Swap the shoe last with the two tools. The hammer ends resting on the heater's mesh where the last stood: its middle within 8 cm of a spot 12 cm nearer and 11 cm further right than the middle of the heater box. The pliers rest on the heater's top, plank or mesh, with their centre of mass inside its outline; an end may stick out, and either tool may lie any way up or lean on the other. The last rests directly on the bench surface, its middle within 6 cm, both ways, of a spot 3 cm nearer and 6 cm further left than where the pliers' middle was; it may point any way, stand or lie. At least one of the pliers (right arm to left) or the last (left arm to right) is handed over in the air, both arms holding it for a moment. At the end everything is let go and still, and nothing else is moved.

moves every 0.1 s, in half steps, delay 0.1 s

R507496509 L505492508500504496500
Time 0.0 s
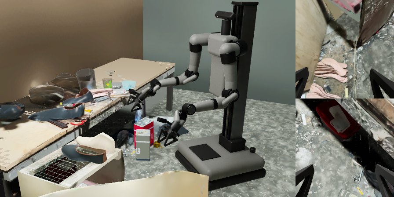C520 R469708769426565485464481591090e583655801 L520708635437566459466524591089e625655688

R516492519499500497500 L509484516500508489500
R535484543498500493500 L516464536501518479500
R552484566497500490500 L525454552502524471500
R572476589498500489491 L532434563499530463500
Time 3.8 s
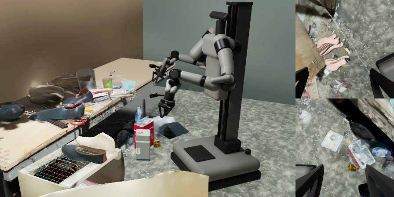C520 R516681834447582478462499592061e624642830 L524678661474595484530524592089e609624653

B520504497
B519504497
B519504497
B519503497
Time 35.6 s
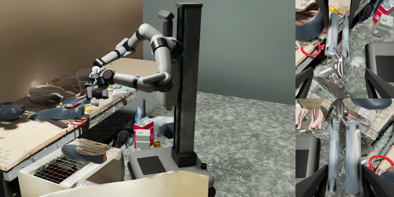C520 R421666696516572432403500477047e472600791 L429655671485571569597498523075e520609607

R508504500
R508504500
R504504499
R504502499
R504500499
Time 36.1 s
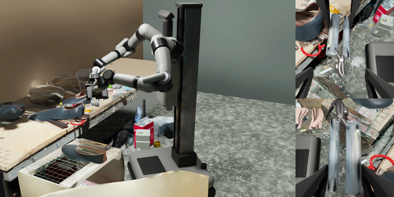C520 R422667696516572433403500477047e472601791 L429655671485571569597498523075e520609607

hold
hold
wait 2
L497512514
L493526529
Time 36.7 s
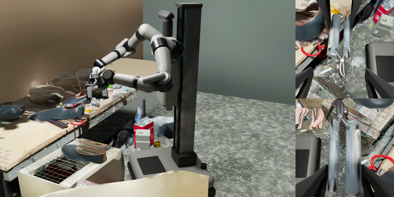C520 R422667696516572433403500477047e472601791 L429655672484571569597499523075e520610607

L490546547
L489558553
L490550547
L492538539
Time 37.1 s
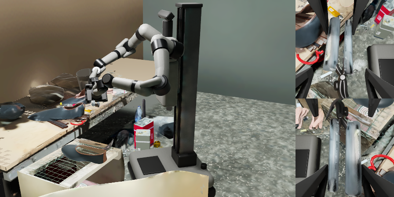C520 R422667696516572433403500477047e472601791 L427662679484571569597500523075e517615611

L495520519
L501512504
L502506499498498500460
L501506496498498500460
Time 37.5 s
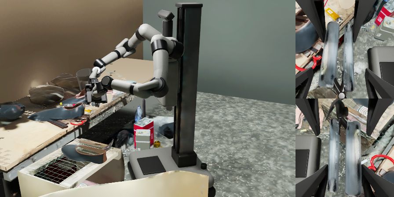C520 R422667696516572433403500477047e472601791 L425666684484570569597500523069e515619614

L502506499499500498460
L504504499499500498460
L504502499499500498460
R498496500 L502504499499500498460
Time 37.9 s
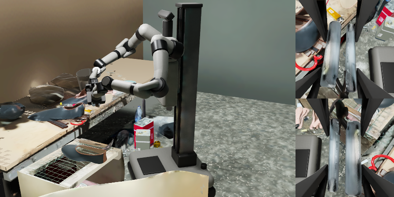C520 R422668696517572433403501477047e472601791 L425667684483570569597500524050e515619614

R498496500
R498496500
R498496500
R498496500
R498496500
R499496498
R498496500
R499496498
R498496500
R500496500
R500496500
hold
R498496500
R498496500500500502525
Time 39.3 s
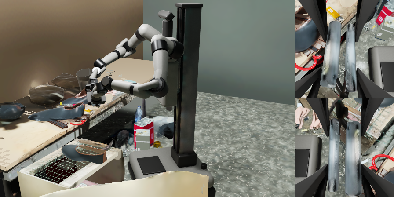C520 R423668696517572433403501477047e472601791 L425667684484571569597500523050e514619614

R500496500500500502525
R500496500502500500523
R502500500500500500506 L497488505
L495486505
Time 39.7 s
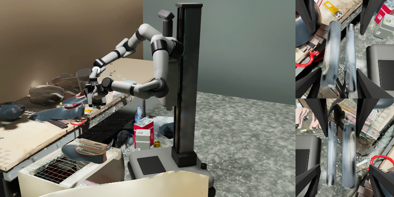C520 R422667696516572433403500477070e472601791 L426670683485572568597497524050e515619614

R503504503 L497486505
L497490503
R499488512 L496490501
R496472526 L496494501
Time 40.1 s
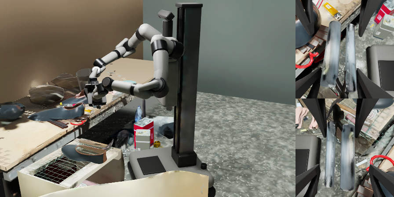C520 R422667696516572433403500477071e472601791 L427669683485572568597498524050e515619614

R491446560500502500500 L498494500
R488430583502504500500 L498496500
R492430615504524501505 L498496481500492500490
R502438632502540500505 L501496463500486500490
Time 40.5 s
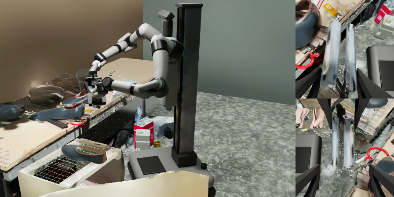C520 R421657707514572432402500480072e477590798 L426668683484571569597498524049e516619613

R506454633504542501507 L504500427500474500490
R507466621504538499500 L508508399499464498490
R507474580502526499500 L510516377499454498490
R503478554502518500500 L511518371499450498490
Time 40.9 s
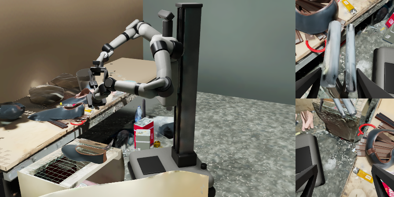C520 R422649730496572431400500506079e490570806 L425666669469570565591501542049e523616609

R500486525500510502500 L509518379499446498490
R504492507 L507520393499444496490
R500494502 L504516400500444498490
R500494500 L501516402500446498490
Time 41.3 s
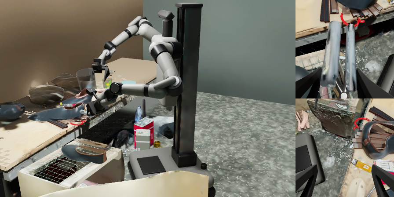C520 R423647735491573432401498511079e494565806 L424668645447569548568501573049e533614605

R500494500 L500518399500446498490
R500494500 L500520397500444498490
R500496502 L501520395500442498490
L500520397500442498490
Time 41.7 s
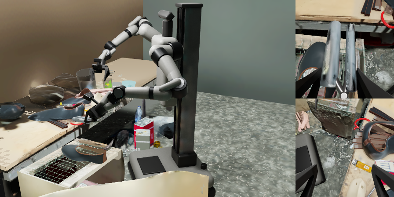C520 R423647735491573432401499512079e494565806 L422669625431568525535501594049e538618606

L497516403502444499490e502556533
L495514400502444500490e492564541
L495512402502444500490
L496514404504444501490
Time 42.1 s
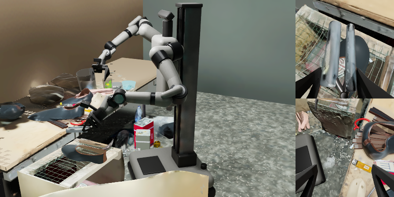C520 R423647735491572432401499512079e494565806 L421671606427568499500502600049e538626611

L495510402502444500490
L489504401501444502490e441558566
L486516412501446502490e421570596
L484532428503446503490
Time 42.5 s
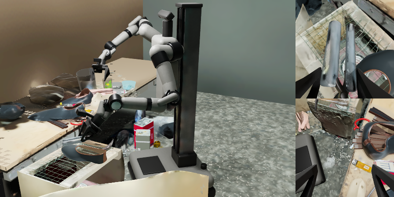C520 R423647735491572432401499512079e494565806 L420674582434567467457502590049e529637621

L474576457506470501490
L466604461504492501490
L472598471e446484518
L477576484e444486526
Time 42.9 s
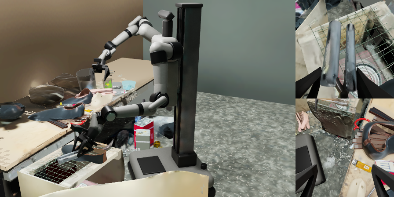C520 R423647735491572432401499512079e494565806 L417691571441567456440500580049e516642632

L473544502
L479526503
L490516500
L496520501
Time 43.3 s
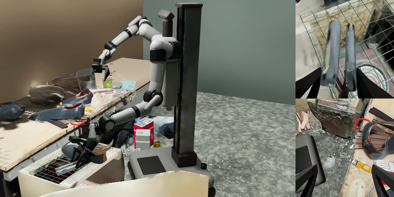C520 R423647735491572432401499512079e494565806 L414701569441567456440499580049e509640635

L495512505e487498511
L495504505e489498512
L500506510
L501504506
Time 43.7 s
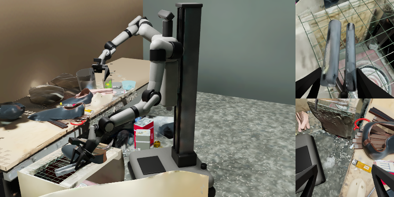C520 R423647735491572432401499512079e494565806 L413703569440566456440500580049e507640636

L503504503
L503504503
L501504502
L501502502
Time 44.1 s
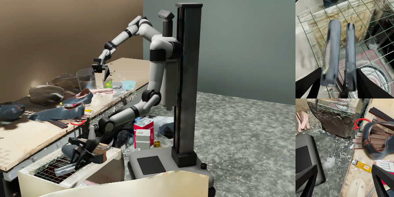C520 R423647735491572432401499512079e494565806 L413703569440566456441500580049e507640636

hold
hold
hold
L501500502500500498518
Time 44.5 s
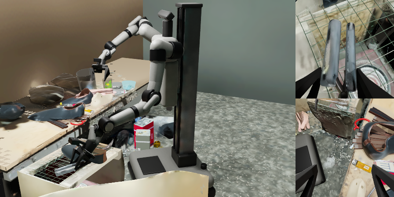C520 R423647735491572432401499512079e494565806 L413703569440567456441499581049e507640636

L501500502500500498518
L500500500498500500516
hold
L500496500
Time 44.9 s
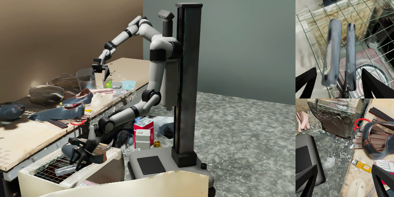C520 R423647735491572432401499512079e494565806 L413703569440567456441500581065e507640636

hold
hold
L505484505
L512472509
L529454517
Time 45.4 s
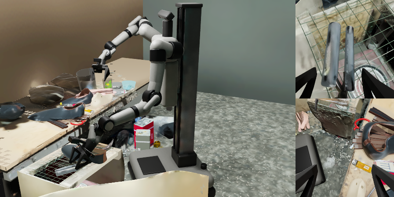C520 R423647735491572432401499512079e494565806 L413700570439566456441500581065e508641637

L544446523
L550426524e547538536
L550410522e531530541
L533414525
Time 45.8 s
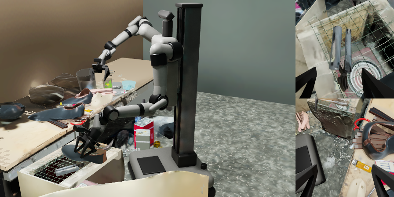C520 R423647735491572432401499512079e494565806 L420686574440566455441501581065e517647640

L521428526
L518450513
L518464502e491504520
L510484502e489502520
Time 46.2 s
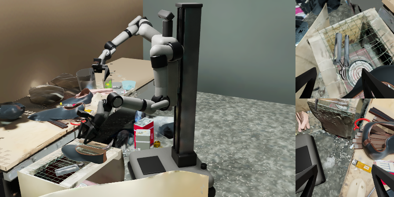C520 R423647735491572432401499512079e494565806 L424672578439566456442501581065e519650644

L503496505
L501500504
hold
hold
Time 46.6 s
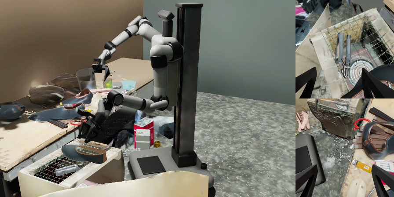C520 R423647735491572432401499512079e494565806 L425671578440566455441501581065e518650646

hold
hold
hold
hold
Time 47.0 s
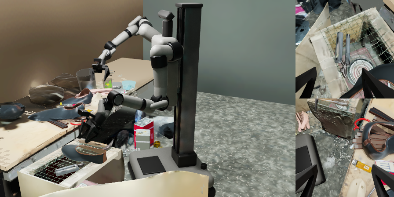C520 R423647735491572432401499512079e494565806 L425672578440567456441501581065e518650646

hold
hold
hold
hold
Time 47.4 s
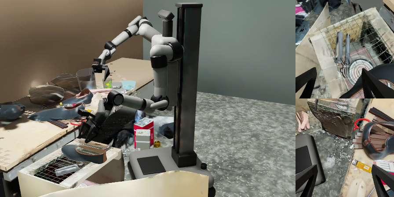C520 R423647735491572432401499512079e494565806 L425672578440567456441500581065e518650646

hold
hold
hold
hold
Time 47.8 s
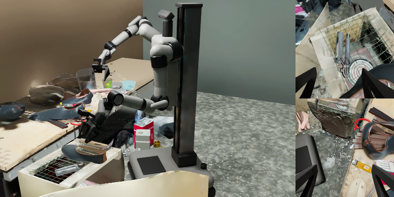C520 R423647735491572432401499512079e494565806 L425672578440567456441500581065e518650646

done
